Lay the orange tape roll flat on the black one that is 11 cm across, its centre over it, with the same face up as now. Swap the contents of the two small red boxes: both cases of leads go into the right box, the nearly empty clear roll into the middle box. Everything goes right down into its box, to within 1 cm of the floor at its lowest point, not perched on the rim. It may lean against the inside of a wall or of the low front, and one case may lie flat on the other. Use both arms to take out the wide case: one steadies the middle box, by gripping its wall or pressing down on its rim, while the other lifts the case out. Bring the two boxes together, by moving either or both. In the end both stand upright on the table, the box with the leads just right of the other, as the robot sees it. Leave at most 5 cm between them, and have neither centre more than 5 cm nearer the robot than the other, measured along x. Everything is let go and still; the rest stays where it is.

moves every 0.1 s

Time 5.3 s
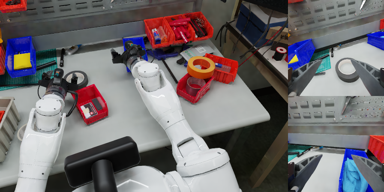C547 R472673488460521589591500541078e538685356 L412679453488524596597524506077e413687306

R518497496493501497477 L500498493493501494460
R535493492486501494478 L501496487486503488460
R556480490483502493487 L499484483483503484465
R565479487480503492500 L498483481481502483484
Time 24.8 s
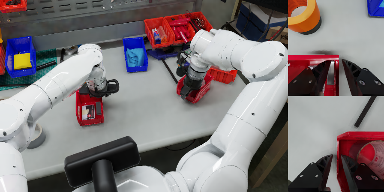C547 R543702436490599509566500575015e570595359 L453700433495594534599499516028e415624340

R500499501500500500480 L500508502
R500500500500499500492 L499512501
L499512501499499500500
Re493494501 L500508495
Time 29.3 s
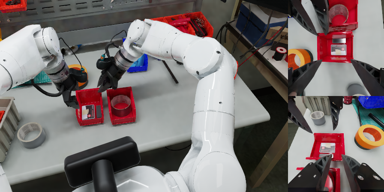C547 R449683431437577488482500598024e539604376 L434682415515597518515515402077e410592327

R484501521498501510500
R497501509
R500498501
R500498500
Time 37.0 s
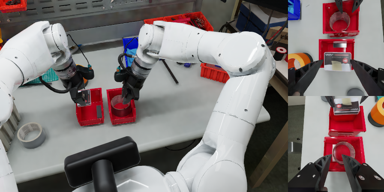C547 R477685415462592493483500599026e557592366 L440681417516598516517513402071e415594330

R513499486501499495500
R505500495
hold
hold
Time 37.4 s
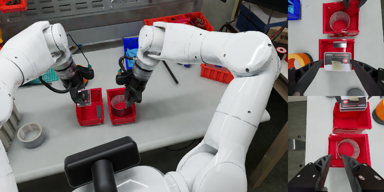C547 R480685412465593493482500598026e558591364 L440681417516598516517513402071e415594330

hold
R494517500500500500494
R488534500500500501494
R489534496
R491524495
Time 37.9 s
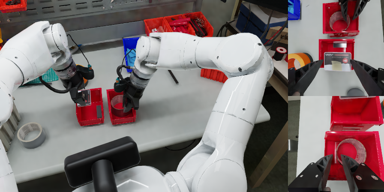C547 R477695413465593494483500599021e556595367 L440681417516598516517513402071e415594330

R494510497
R497504497
hold
hold
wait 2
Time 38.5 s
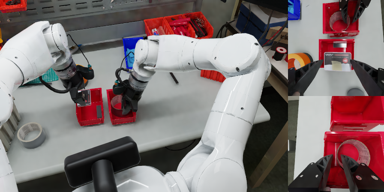C547 R476697412464593494483500598021e556595368 L440681417516598516517513402071e415594330

hold
hold
hold
R500500500500500500480
R500500500500500500480
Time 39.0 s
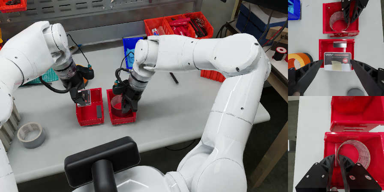C547 R476697412464593494482500598006e556595368 L440681417516598516517513402071e415594330

R500500500500500500492
hold
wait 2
R500490500
R500480500
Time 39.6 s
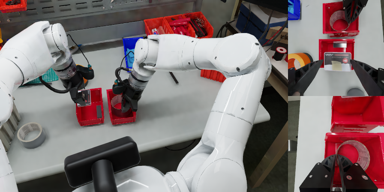C547 R476695412464593493482500598003e556594367 L440681417516598516517513402071e415594330

R500465500
R501455500
R502453502
R504457503
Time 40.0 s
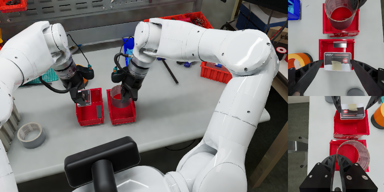C547 R476679411464593493482501598003e558590363 L440681417516598516517513402071e415594331

R517473506 L513501500
R528486510e519506494 L527501501
R548496514e529513493 L542501502
R557497516 L547502502
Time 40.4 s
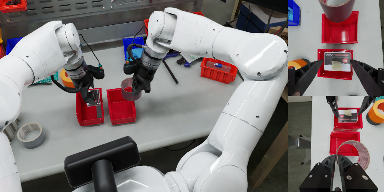C547 R490674415465593493481500598003e565591360 L451681418515598516518513402071e420594332

R562499518 L550502503
R561499518 L550503502
R549499514 L544503502
R537499511 L537503502e516510508
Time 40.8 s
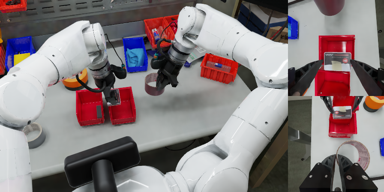C547 R511674421464593493482500598003e573595356 L469682419515598516518513402071e429595335

R519499505 L520502502e506508505
R507500503 L509501500
hold
hold
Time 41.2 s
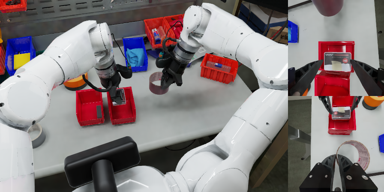C547 R514674422464593494482500598003e575595356 L473682419516598516517513402071e431598337

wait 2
L499515499499501500490
L499529499498501499490
L497540498497501499490
L497542498496500500490
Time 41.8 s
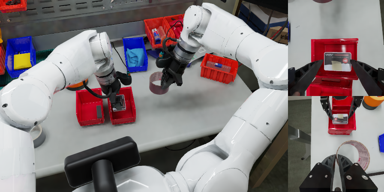C547 R514674422464593494482500598003e575595356 L472693419517598513516510402071e430603339

L498534499497500500490
L499526499
L498519500e496515504
L499517499e496514504
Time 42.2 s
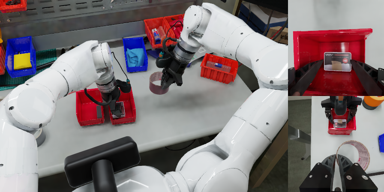C547 R514674422464593494482500598003e575595356 L471703419516598512516509402071e430609341

L503510498
L502504499
hold
hold
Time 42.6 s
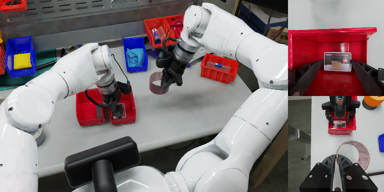C547 R514674422464593494482500598003e575595356 L472704419517598511517509402071e429610341

hold
hold
L500500499499500500514
L500500499499500500508
L499483501501500500507
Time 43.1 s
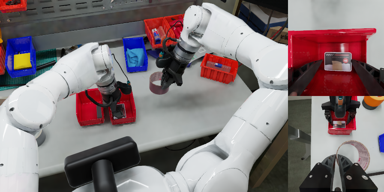C547 R514674422464593494482500598003e575595356 L472703419517598511516508402076e430610341

L499466500502500501500
L499449502504500501500
L500443502504500500500
L489457500503500500500
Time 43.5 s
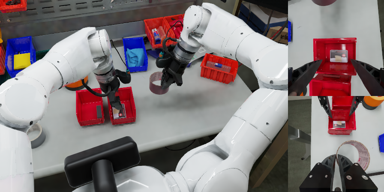C547 R514674422464593494482500598003e575595356 L471686419516598515516512402077e427601337

L479472500503499500500e480486490
L458489496e466493489
L445497494501499500500
L445501495
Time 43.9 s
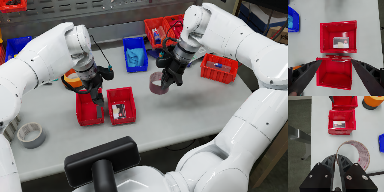C547 R514674422464593494482500598003e575595356 L454682418515597517517515403077e417597333

L455500495
L476499497
L491499499
hold
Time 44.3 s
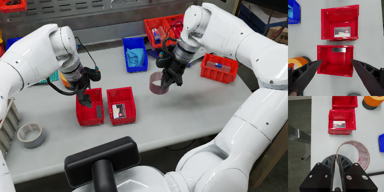C547 R514674422464593494482500598003e575595356 L445682417515597518517515403077e412597331

hold
L508513500498500499496
L516527502496501499500
L517539502496501499500
L512542504
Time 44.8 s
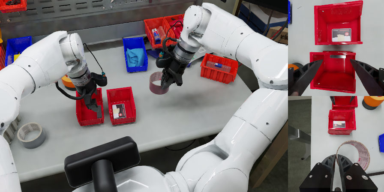C547 R514674422464593494482500598003e575595356 L450693418516598514516512402074e415603335

L505535503
L503527501498500500500
L500520501497500500500
L500517501496500500500
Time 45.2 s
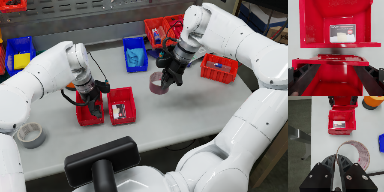C547 R514674422464593494482500598003e575595356 L452702419516598511516509402074e417609338

L499510501
L499504501
hold
hold
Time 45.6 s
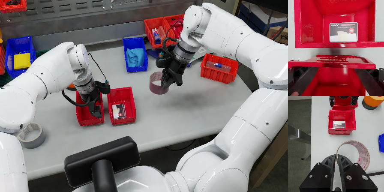C547 R514674422464593494482500598003e575595356 L452704419516598510516507402073e419611339

hold
L500501500500500500460
L500501500500500500460
L500500500500500500460
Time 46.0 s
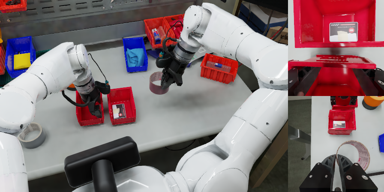C547 R514674422464593494482500598003e575595356 L451704419516598510516507402064e419611339

L500500500500500500460
L500500500500500500460
L499489500501500500490
L498478500
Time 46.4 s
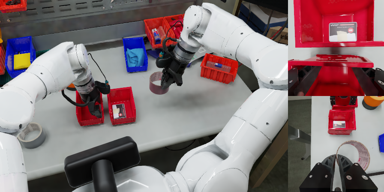C547 R514674422464593494482500598003e575595356 L451702419516598510516507402064e418609338

L496459501503500500490
L495448501504499500490
L499448501504499500490
L504455501503500500490
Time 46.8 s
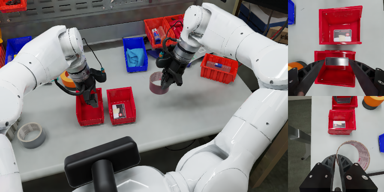C547 R514674422464593494482500598003e575595356 L450685419515598514517511402064e417601335

L523475502
L540490504
L556500502
L561503503
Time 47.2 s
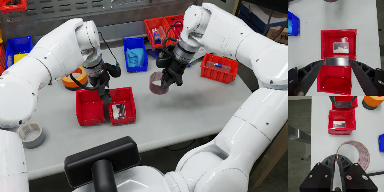C547 R514674422464593494482500598003e575595356 L466681420515598515517512402064e426600337

L555503502
L546503502e526512508
L525501502e513509504
L512500500
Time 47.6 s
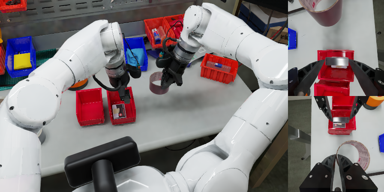C547 R514674422464593494482500598003e575595356 L480683420515598515516512402064e435603340

hold
hold
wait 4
L501513500
L503528500498499500490
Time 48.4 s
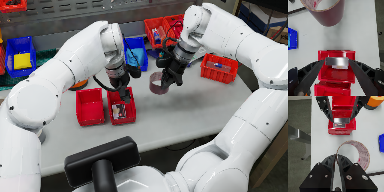C547 R514674422464593494482500598003e575595356 L481685421516598515517512402064e435605340

L504539497496500500490
L504542498496500500490
L502534500
L501526500
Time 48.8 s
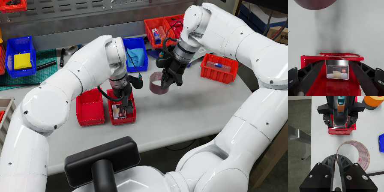C547 R514674422464593494482500598003e575595356 L482699420516598511517508402064e438613343

L500519500
L500517499
L500510499e498511502
L500505499e498508501
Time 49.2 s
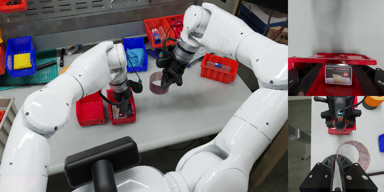C547 R514674422464593494482500598003e575595356 L482704421515598511517509402064e437616343

L504501498
hold
hold
hold
L500500500499500499514
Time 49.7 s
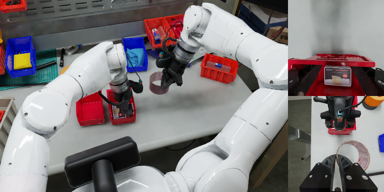C547 R514674422464593494482500598003e575595356 L482704420516598511517508402064e437617343

L500499500499500499509
L497483500501500500508
L496467499502500501500
Re495493499 L491449501504500501500
